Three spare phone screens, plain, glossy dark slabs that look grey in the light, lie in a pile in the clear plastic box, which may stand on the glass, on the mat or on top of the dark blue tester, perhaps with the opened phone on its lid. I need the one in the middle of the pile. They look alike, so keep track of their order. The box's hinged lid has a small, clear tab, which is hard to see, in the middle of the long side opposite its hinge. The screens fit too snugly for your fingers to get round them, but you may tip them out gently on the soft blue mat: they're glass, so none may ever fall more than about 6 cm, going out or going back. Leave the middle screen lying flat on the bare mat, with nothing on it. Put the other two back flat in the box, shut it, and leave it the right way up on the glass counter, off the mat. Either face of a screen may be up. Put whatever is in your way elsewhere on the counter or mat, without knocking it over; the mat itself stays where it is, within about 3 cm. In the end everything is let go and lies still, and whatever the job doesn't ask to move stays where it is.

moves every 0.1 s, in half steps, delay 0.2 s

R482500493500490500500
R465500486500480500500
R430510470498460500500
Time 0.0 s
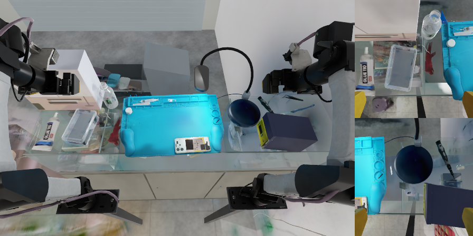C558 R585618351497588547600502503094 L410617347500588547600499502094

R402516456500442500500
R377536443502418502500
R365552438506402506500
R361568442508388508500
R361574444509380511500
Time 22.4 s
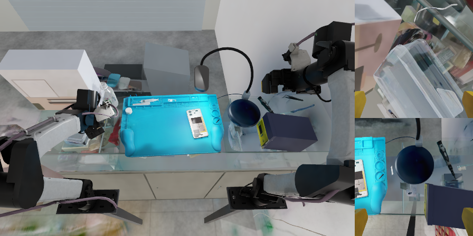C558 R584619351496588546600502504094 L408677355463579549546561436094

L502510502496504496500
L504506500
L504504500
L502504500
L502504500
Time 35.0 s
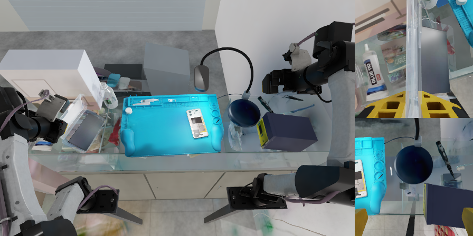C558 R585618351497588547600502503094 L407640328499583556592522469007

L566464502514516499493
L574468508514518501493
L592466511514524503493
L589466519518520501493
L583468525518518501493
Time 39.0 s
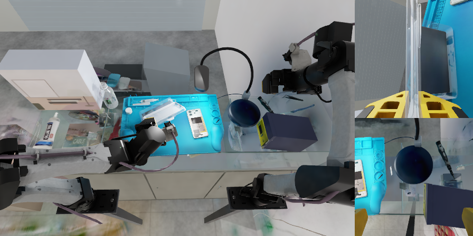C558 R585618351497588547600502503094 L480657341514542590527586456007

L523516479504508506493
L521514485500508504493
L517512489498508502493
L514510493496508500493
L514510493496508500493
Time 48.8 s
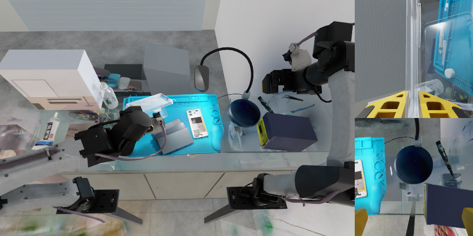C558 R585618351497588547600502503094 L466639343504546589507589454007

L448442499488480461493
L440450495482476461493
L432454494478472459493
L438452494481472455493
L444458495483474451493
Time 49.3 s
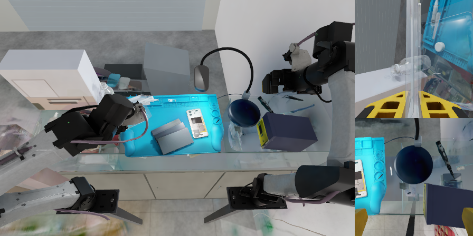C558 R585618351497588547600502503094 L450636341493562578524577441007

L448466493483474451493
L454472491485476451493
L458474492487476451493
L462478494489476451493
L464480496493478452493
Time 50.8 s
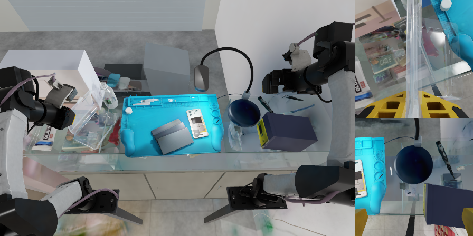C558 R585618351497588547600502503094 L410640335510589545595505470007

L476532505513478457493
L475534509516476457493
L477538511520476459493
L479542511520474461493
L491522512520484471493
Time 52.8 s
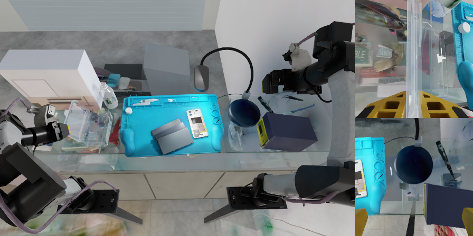C558 R585618351497588547600502503094 L398664336531576558592460503007

L500506498
L500506500
L500506500
L500506498
L500506498
L500506498
L500506500
L500506500
L500506500
L500506498
L500506498
L500506498
L500504498
L500504498
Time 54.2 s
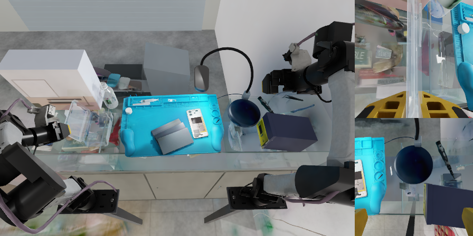C558 R585618351497588547600502503094 L398665336531575558591460503007

L500504498
L500504498
L500504498
L500504498
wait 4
L498502498500500502529
L498502498500500502529
L496498500502500502519
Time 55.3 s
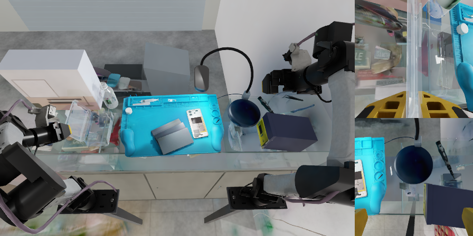C558 R585618351497588547600502503094 L399665336532574559591459503011

L496490506
L498488506
L498488508506502500500
L492472498506502500500
L487456487506502500500
L477426481510502505500
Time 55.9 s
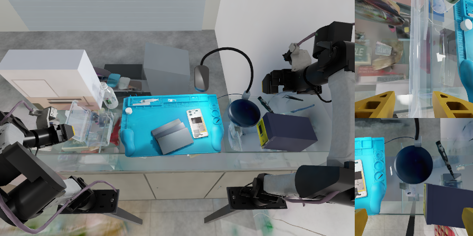C558 R585618351497588547600502503094 L399667334531576557591459505035

L467398486515504511500
L482384491515512515500
L502380494515520519500
L552400495505538524511
L590418495496552528511
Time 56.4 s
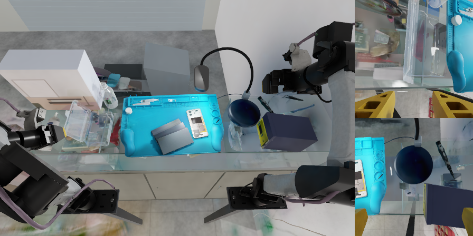C558 R585618351497588547600502503094 L398656327535577553589455508035

L626446495490564535518
L636466496486566539513
L645482492487564543519
L643490494489560547513
L638496500501554550517
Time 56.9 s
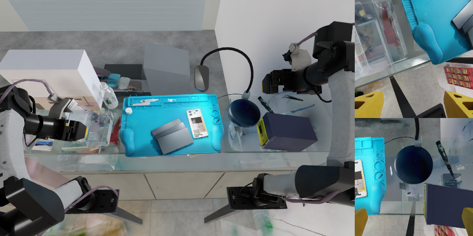C558 R585618351497588547600502503094 L427647324539589523588471463064

L636498510511548551511
L635506516521544545509
L637510522532542540505
L635518526538538528500
L637524528541538520500
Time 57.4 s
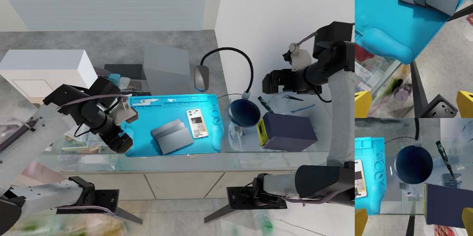C558 R585618351497588547600502503094 L456652321519598511566496425084

L615532527535530514500
L597536526532524508500
L559530523522512501500
L529530514512506503500
L508520506506502504500
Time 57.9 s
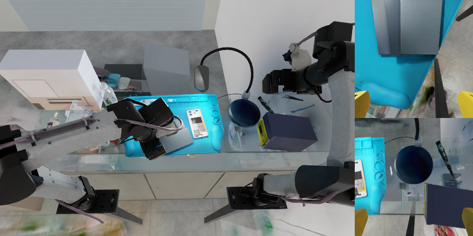C558 R585618351497588547600502503094 L482662324513596527543519412085

L510506505
L512496503
L512494501
L512494501
L512494501
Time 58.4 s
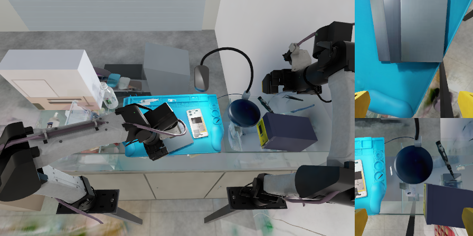C558 R585618351497588547600502503094 L482666326510595529542523412085

L514494501
L514494501
L514494501
L514494501
L514494501
L510494501
L508492502
L506492502
L508492502
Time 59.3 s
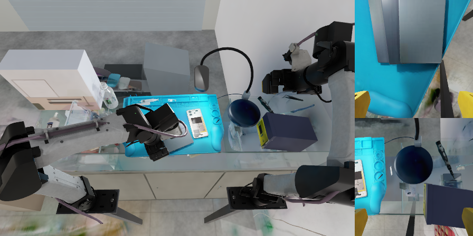C558 R585618351497588547600501503094 L483666325510595530541523412085

L508492502
L506492502
L506492502
L506492502
L506492502
L506492502
L506492502
L506492504
L506492504
L506492504
L511510511
L519528517
L521554521500502500500
L513570521
L497564510494502508500
L486564499493502510500
L486556499494502506500
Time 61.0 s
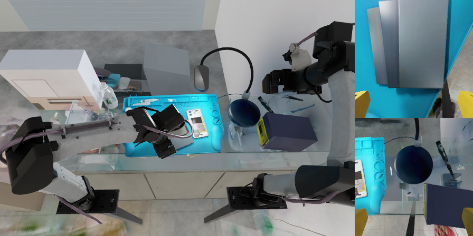C558 R585618351497588547600501503094 L490673330515594532540524412085

L484556497494500506500
L478546495494500508500
L478542493494500506500
L480538495494500506500
L478540495494498506500
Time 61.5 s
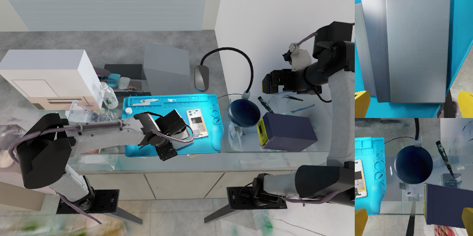C558 R585618351497588547600501503094 L491679330515593532539525411085

L478540493494498506500
L478534493494498506500
L478532493494498506500
L478534495494498506500
L478536493494498506500
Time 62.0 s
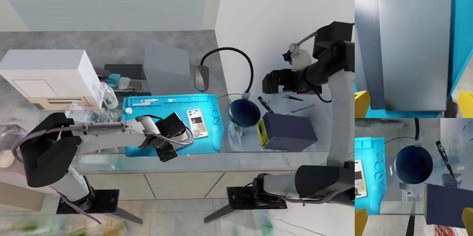C558 R585618351497588547600501503094 L491682330515593533539525411085

L478530493494498506500
L478524493494498506500
L480520495494498506500
L480520495494498504500
L480520495494498504500
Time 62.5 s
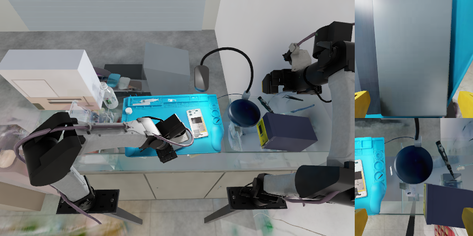C558 R585618351497588547600501503094 L491685330514594532539525411085

L480518495494498504500
L478518493494498506500
L478518493494498506500
L480518493494498504500
L480518493494498504500
L478520493494498506500
L478518493494498506500
L480518493494498506500
L480518493494500504500
L480518493494500504500
L478518493494498506500
L480518493494498504500
L480518495494498504500
L480518493494498504500
L480518493494498504500
L480518493494498504500
L480518493494498504500
L480518493494498504500
L484514495494500504500
L492508498
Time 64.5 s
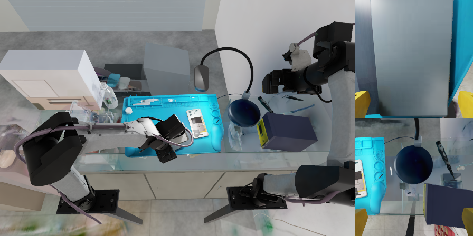C558 R585618351497588547600501503094 L490686330514594532539525411085

L496506498
L496504496
L496504496
L492506494
L486508491
L488506493
L494500498
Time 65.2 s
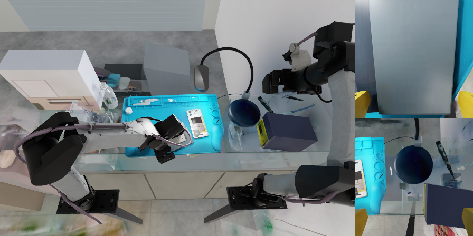C558 R585618351497588547600501503094 L488687330512594531539524411085

L500496500
L500496500
L500496498
L500496500
L500496500
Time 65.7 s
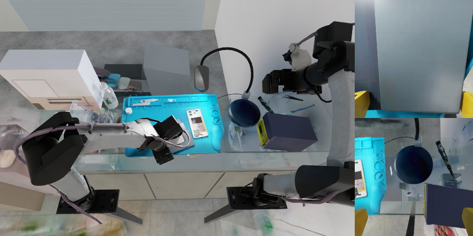C558 R585618351497588547600501503094 L487688329511595530539524411085

L500496498
L500496498
L500496500
L500496500
L500496498
L500496498
L500496498
L500496500
L500496498
L500496498
L500496498
L500496500
L500496500
L500496500
L500494498
L500494500
L500496500
L500494500
L500492498
L500488500
L500488500
L500488500
L500488500
L500488500
L500490500
L500490500
L500490500
L500490500
L502490500
L502490500
L502492502
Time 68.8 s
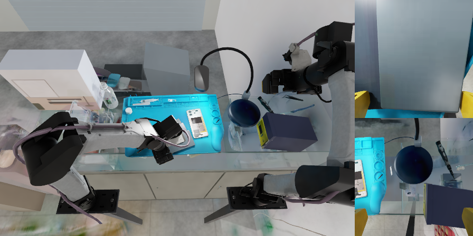C558 R585618351497588547600501503094 L487687329512595529539523411085

L502492500
L502492500
L502492500
L502494500
L502494500
L502494500
L502496500
L502496500
L502496500
L502496502
L502496500
L502496500
L502496500
L502496500
L502496500502500500472
L502496500502500500472
L502498502502500500486
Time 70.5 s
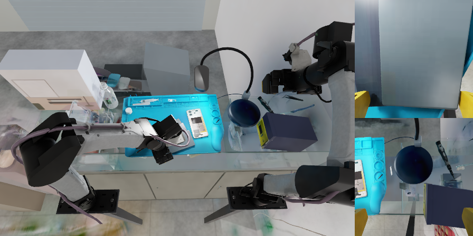C558 R585618351497588547600501503094 L487687329512595530539523411072

L502498500502500500486
L504498500500500500486
L504478500
L504458500
L502430506502496498490
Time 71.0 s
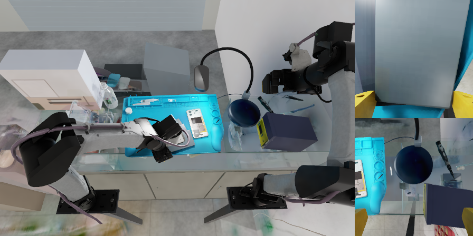C558 R585618351497588547600501503094 L487687329512595529539523411072

L503412512504492494490
L481400519504478494490
L457402522502464496490
L443418523500454498490
L441434523502452498490
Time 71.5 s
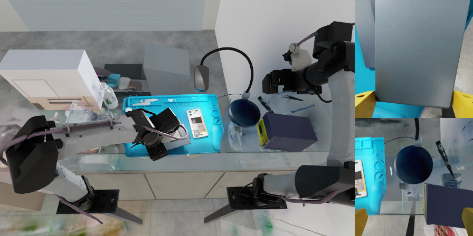C558 R585618351497588547600501503094 L480675327505597525542521412072

L459454522504460498490
L453458521502460500490
L445458521500456502490
L457464522502464500490
L457462522504462498490
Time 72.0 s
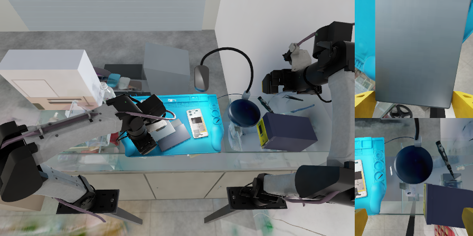C558 R585618351497588547600501503094 L467665327495598520562519424072

L445462519500458500490
L459468518502466500490
L459470520502464498490
L447470517498458500490
L427468516494450502490
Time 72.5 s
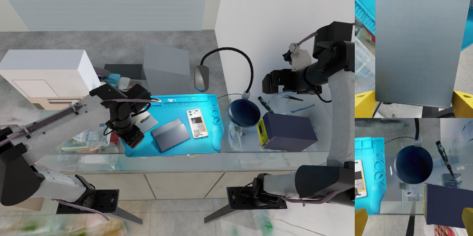C558 R585618351497588547600501503094 L455660328488598514578518440072

L427468518496450500490
L457476518500466496490
L455480515500468496490
L443480515496464498490
L449482515498468498490
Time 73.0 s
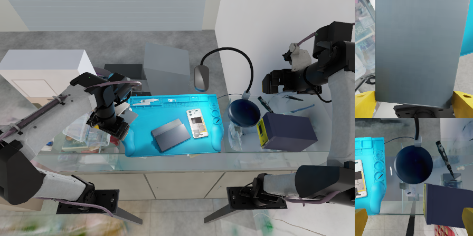C558 R585618351497588547600501503094 L440657330483598503592517463072

L447490517498470498490
L437498516496468498490
L439500515494470500490
L445516517494476500490
L447532517492480500490
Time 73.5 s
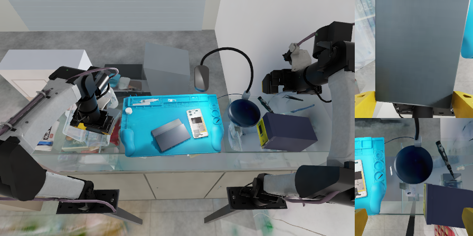C558 R585618351497588547600501503094 L427655330485599495598514487072

L459548516492486500490
L475562513492494500490
L492568506490500499490
L496566504492500500490
L500560504492500500490
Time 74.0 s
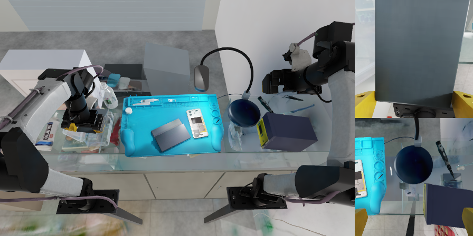C558 R585618351497588547600501503094 L418661332486599492599514499072

L500556504492500500490
L500542502492500500490
L500540504494500500490
L500538506
L500534506494500502490
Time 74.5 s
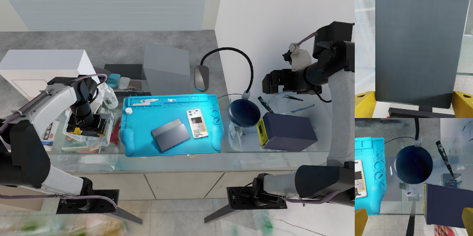C558 R585618351497588547600501503094 L418670333486599491599514499072

L500530506492500502490
L499526512494500502490
L499524516
L499520518
L499518522
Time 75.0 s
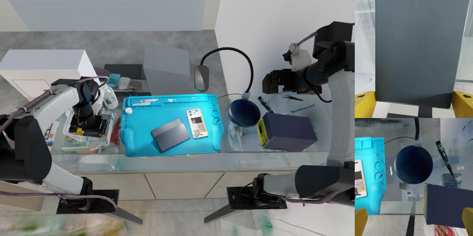C558 R585618351497588547600501503094 L418673335486599490599514499072

L501514526
L501510524
L501506524
L499504522
L499504522
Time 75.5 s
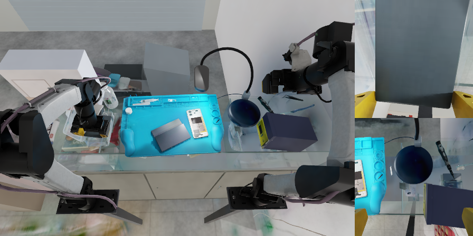C558 R585618351497588547600501503094 L418675335486598487599514499072

L499506520
L499506520
L499506520
L499506518
L499506518
L499504514
L499502514
L499502514
L499502510
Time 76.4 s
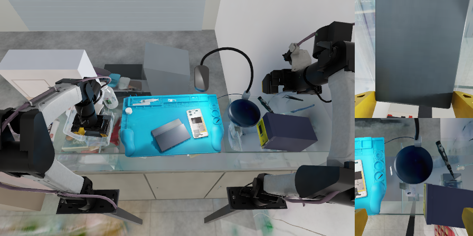C558 R585618351497588547600501503094 L418675336486598488599514499072

L500500506
hold
hold
hold
hold
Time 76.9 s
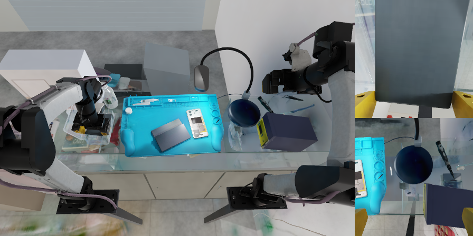C558 R585618351497588547600501503094 L418676338486598488599514499072

L500500500500500500514
L500500500500500500510
L500502500500500500506
hold
hold
L500502496
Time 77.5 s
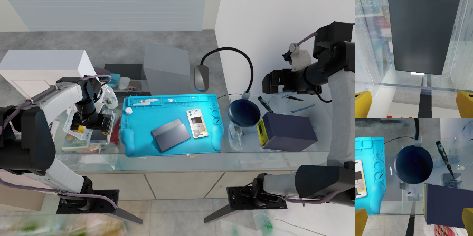C558 R585618351497588547600501503094 L418675338486598489599514499082

L500502496
L500502496
hold
L500502496
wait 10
L504482498
L508462500
L518434507502502500500
L525414517508504498500
L559410517514518499500
L587410513518528499500
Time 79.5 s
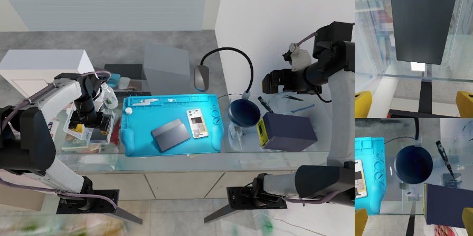C558 R585618351497588547600501503094 L419670337486598485599514497082

L626420505524546497506
L644430502528556494506
L656446497529566492507
L659456493529570492500
L659468491529572490500
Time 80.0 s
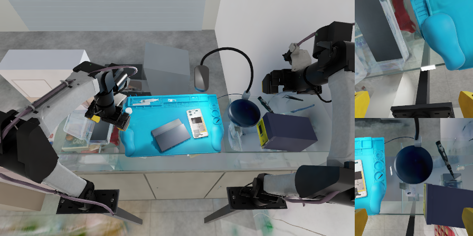C558 R585618351497588547600501503094 L442658338485599498593514467088

L662476497529574490500
L656496499525572491500
L654514503520568493500
L624534505516556497500
L602544508514546497500
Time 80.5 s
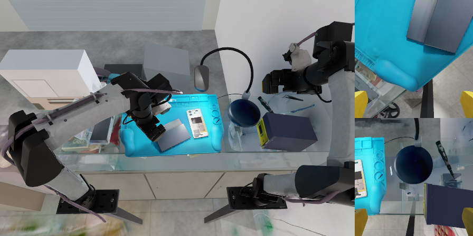C558 R585618351497588547600501503094 L477655335498598519567515428090

L560540509510528501500
L528540506506516504500
L506528502504508506500
L498518498502504504500
L498508498
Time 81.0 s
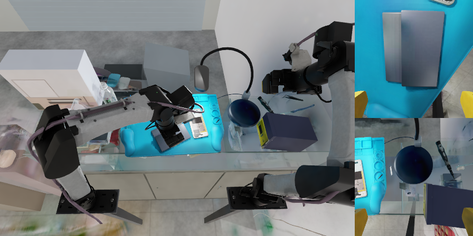C558 R585618351497588547600501503094 L494664336506597524550518415090

L500504498
hold
hold
hold
hold
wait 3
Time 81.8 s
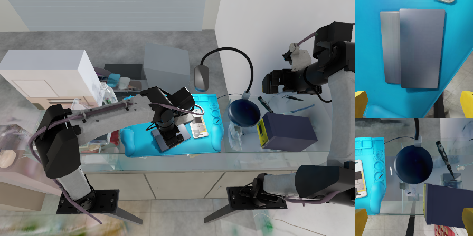C558 R585618351497588547600501503094 L494665336506597524549519415090

hold
hold
hold
L506518506502502500500
L513536513
L517560517
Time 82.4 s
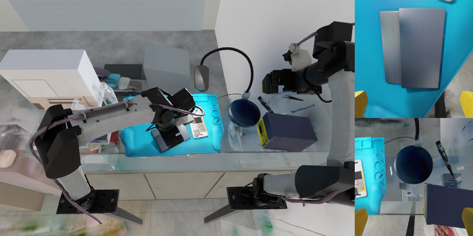C558 R585618351497588547600501503094 L494666337506596526549520415090

L517570519498502506500
L509554513498502506500
L504546508
L502538508
L500540506
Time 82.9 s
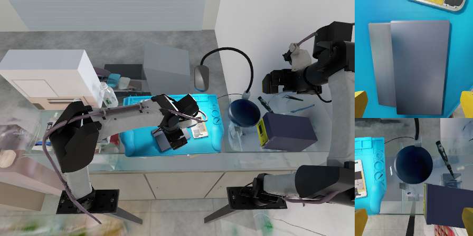C558 R585618351497588547600501503094 L498676340506596526547520414090

L494530502
L494526502
L496522504
L496524504
L494524502
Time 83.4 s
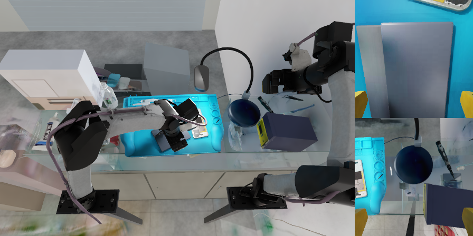C558 R585618351497588547600501503094 L499682340506596526546521414090

L494518502
L496516502
L496518502
L496520502
L494516502
